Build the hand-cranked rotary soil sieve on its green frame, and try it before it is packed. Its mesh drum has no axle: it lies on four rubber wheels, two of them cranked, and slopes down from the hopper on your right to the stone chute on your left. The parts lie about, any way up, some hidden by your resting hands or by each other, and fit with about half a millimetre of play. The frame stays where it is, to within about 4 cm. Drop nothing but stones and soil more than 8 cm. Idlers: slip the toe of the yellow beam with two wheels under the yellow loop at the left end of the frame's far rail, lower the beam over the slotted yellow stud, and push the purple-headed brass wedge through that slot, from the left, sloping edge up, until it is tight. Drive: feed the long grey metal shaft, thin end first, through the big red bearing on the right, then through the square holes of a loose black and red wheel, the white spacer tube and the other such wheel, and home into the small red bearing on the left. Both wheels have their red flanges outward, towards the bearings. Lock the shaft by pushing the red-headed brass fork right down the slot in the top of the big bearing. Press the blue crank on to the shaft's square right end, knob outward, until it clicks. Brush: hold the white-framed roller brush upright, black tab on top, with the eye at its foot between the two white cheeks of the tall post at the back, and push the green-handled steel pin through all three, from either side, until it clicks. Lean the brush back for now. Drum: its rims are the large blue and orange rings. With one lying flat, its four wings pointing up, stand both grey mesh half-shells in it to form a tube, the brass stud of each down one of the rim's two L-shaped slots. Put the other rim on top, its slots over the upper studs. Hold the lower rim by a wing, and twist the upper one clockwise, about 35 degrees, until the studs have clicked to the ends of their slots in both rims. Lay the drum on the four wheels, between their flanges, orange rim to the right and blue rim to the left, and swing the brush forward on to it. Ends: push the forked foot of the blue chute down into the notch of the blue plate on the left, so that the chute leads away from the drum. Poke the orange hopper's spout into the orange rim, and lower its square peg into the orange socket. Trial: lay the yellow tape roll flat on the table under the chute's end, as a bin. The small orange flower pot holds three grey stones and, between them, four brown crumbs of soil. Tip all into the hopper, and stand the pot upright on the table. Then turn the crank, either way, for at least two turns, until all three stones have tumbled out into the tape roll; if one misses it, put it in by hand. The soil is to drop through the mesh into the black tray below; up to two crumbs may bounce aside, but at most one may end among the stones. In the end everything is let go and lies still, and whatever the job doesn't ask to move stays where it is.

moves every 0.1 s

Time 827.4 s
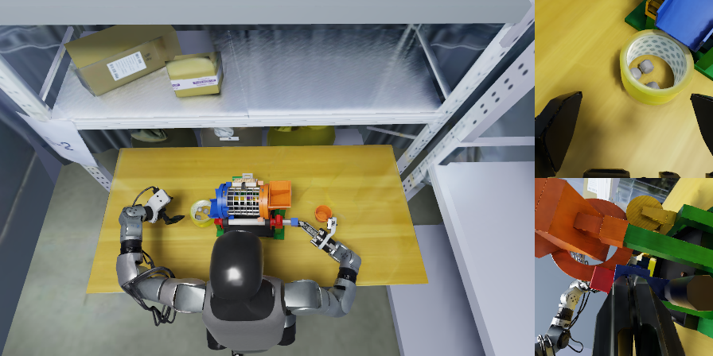C562 R531748339422491562510596527000e557735272 L426749351561566544559500419080e411716286

R492496500501498502500
R492497500501498503500
R492497500500498503500
R492497499500498503500
R492497499500498503500
R492497499500497503500
R492497499500497503500
R492497499500497503500
R492496500501498502500
R495495500501498502500
R497493499501497502500
R500491499500497503500
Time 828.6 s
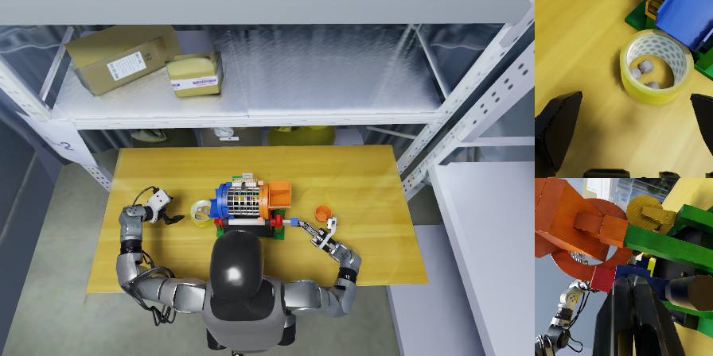C562 R531747338422491561510596526000e558735272 L426749351561566544559500419080e411716286

R502490499501498503500
R499493500
R496495501
R494495502
R492496502
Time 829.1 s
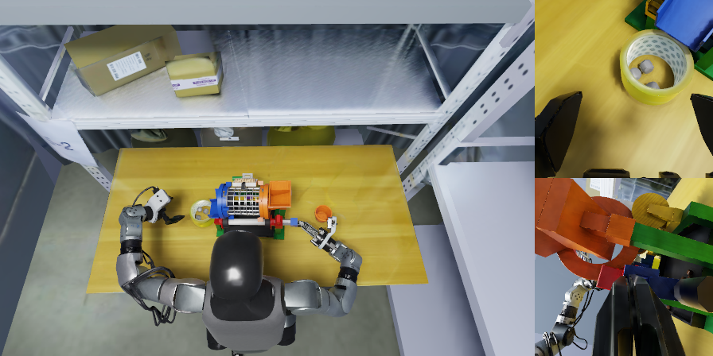C562 R531746338421491561509596526000e558735272 L426749351561566544559500419080e411716286

R490497501
R488497501
R488497500
R489496500500497502500
R489496499500497503500
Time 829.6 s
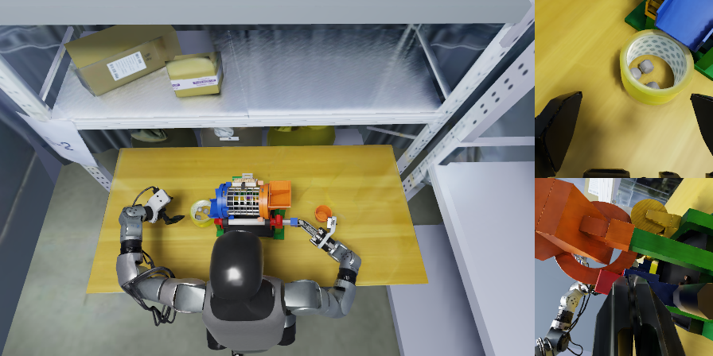C562 R531746339423491563511596527000e557736272 L426749351561566544559500419080e411716286

R490497499500497503500
R490496499500497503500
R490496499500496503500
R490497499500496503500
R490497499500496503500
R490497499500497503500
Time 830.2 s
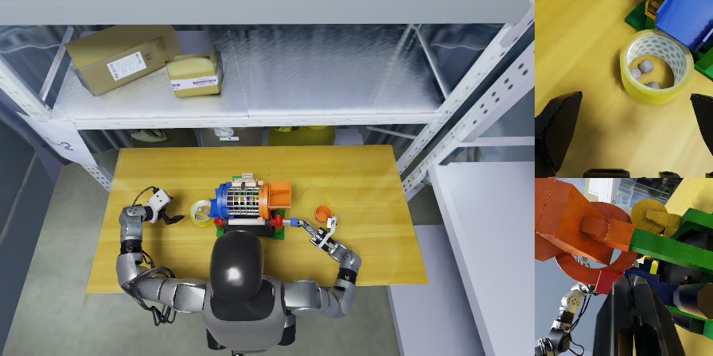C562 R531746339423491563510596527000e557736272 L426749351561566544559500419080e411716286

R490497499500497502500
R490497499501497502500
R490497499501497502500
R490497499500496503500
R501494498500496503500
R513491497500496503500
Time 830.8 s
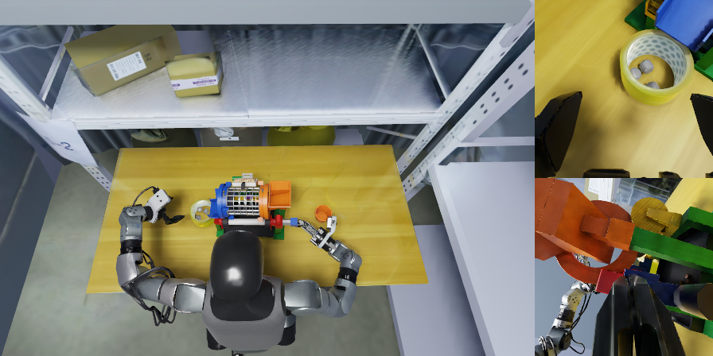C562 R531745339421491561509596526000e558735272 L426749351561566544559500419080e411716286

R520490489501498502540
R524494486500501501540
R520494485501500501528
R513494492501500501509
R511496493
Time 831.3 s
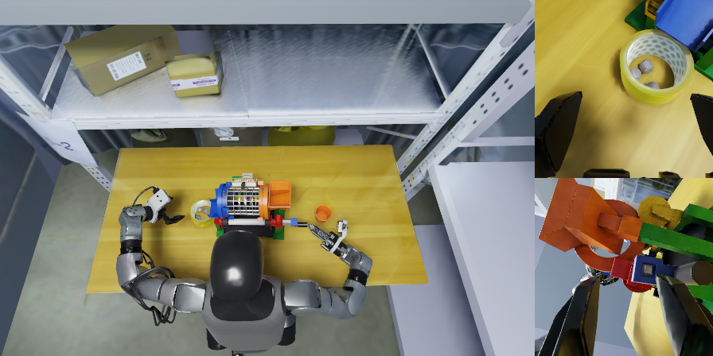C562 R539743333421490560507596526038e562730271 L426749351561566544559500419080e411716286

R510496493
R511496493
R510496494
R509497495
R508497496
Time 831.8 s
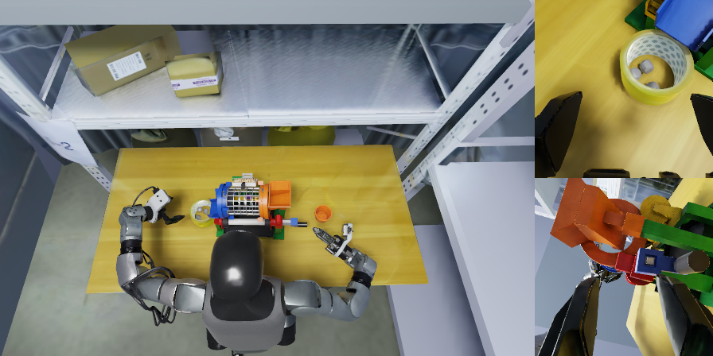C562 R543743331421490560507596526038e564728269 L426749351561566544559500419080e411716286

R508497496
R508497496
R507498497
R504499498
R502499499
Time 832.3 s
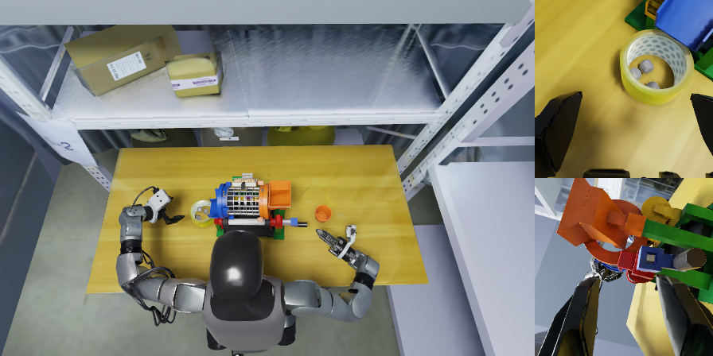C562 R545742329421490560507596526038e564727269 L426749351561566544559500419080e411716286

hold
hold
hold
hold
hold
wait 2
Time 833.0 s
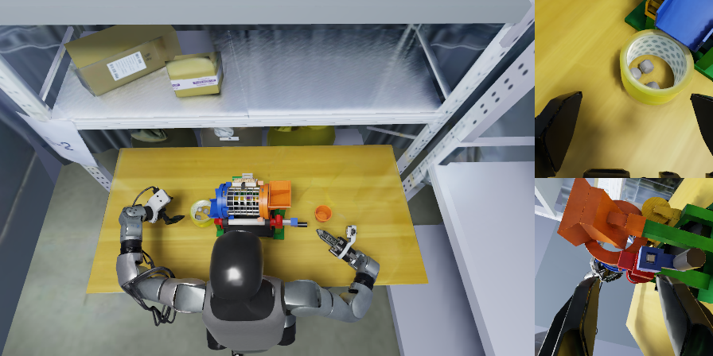C562 R545742329421489560507596526038e564727269 L426749351561566544559500419080e411716286

hold
hold
hold
hold
hold
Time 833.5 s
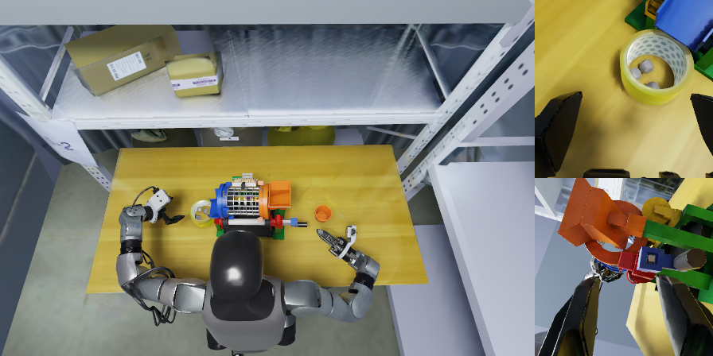C562 R545742329421489560507596526038e564727269 L426749351561566544559500419080e411716286

hold
hold
hold
hold
hold
